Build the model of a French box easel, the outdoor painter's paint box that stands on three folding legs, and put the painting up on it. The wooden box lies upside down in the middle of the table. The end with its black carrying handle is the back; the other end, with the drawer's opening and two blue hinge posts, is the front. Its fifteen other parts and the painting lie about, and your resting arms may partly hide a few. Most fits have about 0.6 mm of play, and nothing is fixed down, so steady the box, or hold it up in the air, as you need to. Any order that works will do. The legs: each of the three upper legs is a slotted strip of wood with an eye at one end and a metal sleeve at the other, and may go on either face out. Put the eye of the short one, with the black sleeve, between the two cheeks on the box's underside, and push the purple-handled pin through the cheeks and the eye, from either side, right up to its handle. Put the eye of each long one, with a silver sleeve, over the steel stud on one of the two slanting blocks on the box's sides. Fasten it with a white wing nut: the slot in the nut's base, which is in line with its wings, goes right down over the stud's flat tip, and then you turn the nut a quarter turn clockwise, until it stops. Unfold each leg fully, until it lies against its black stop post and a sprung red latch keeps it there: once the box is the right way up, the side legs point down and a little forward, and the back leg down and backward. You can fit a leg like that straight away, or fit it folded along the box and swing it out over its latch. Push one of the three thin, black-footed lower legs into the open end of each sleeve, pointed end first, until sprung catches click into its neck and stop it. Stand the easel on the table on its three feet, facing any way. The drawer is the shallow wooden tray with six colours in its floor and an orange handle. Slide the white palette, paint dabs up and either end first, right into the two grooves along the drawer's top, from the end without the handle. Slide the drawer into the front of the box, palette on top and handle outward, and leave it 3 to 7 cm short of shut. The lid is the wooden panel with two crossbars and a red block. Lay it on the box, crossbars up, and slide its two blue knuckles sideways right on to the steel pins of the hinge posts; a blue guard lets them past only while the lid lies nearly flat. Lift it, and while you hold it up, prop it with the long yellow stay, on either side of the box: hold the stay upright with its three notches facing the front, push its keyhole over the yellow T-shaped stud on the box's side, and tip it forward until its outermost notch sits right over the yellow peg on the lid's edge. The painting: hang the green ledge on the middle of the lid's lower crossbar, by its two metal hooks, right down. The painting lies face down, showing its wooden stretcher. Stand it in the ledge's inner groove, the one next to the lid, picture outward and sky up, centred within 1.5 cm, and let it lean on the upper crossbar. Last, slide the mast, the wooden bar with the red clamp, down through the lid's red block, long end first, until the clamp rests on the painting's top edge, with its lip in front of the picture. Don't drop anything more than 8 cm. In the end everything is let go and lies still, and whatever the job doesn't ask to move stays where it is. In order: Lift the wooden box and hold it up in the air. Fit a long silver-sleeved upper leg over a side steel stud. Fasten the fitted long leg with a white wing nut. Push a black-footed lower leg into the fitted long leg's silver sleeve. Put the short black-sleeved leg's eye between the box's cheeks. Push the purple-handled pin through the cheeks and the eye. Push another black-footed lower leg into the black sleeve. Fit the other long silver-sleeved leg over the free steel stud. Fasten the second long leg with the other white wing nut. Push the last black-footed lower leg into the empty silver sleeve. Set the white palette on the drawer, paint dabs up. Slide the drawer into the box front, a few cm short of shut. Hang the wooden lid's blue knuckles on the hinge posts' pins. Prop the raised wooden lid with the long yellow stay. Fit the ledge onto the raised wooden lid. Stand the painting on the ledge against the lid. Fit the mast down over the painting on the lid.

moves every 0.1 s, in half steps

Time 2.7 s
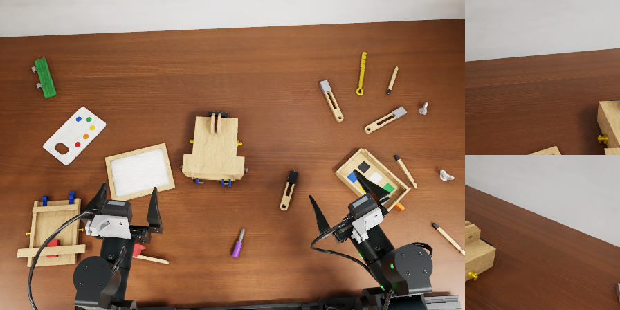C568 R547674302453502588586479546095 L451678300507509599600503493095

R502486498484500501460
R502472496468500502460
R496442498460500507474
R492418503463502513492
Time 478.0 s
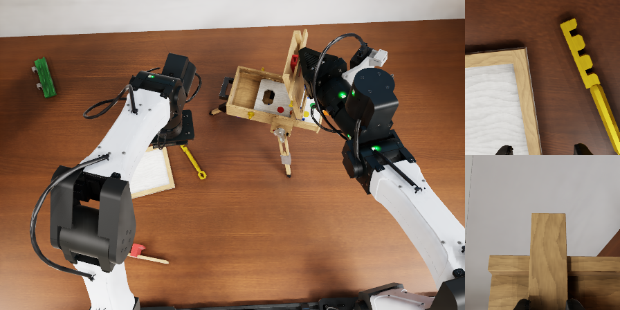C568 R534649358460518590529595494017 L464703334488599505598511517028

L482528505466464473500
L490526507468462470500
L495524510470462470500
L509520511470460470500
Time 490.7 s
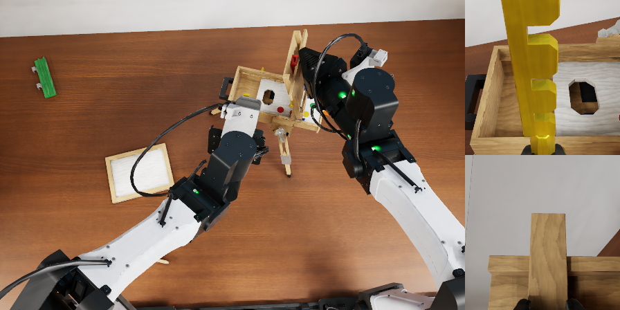C568 R534649358460518590529596494017 L507672336522537590597502476008

L509490515
L511480513
L511478511
L509478509
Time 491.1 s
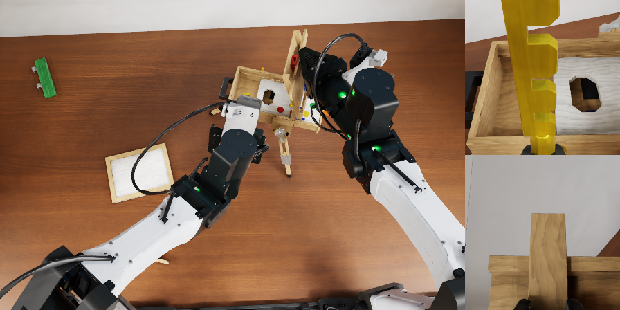C568 R534649358460518590529596494017 L507673337522538590597502476008

L509478509
L509478509
L507482508
L504492504
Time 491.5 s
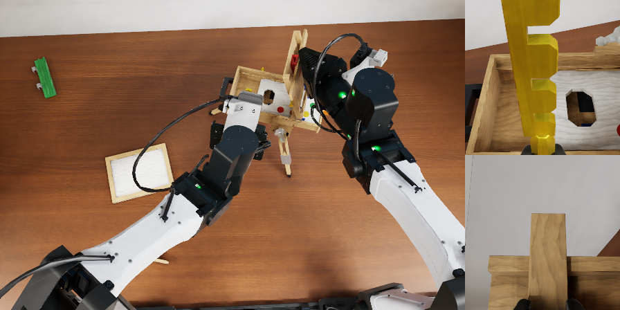C568 R534649358460518590529596494017 L508671338522536591597501476008

hold
hold
hold
hold
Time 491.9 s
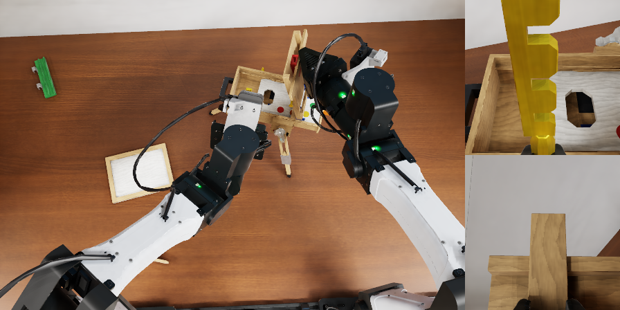C568 R534649358460518590529596494017 L508671338522536590597500476008

hold
hold
hold
L504500498
L508500493500502500492
L506500494
L504502496
L504500496
L504502496
L502502496
L502500498
hold
L502500498
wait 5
L504500496
L506500496
L504500496
hold
hold
hold
L500500500
L498500502
L496500504
L496500506
L496500506
L497500508
L497500508
L497500510
L497500510
L497500512
